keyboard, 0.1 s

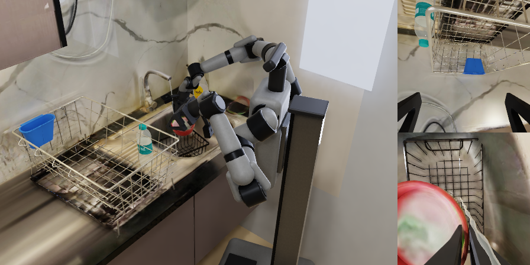R -105 1131 1797, -30 94 -14, -54 -5 84, 8. L -83 831 1293, -72 63 28, -37 -1 -93, 88. Camera 1174, 0 56 83, 100 0 0

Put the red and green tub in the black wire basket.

R> a5 f7 w1 k1 e5 j1 x8
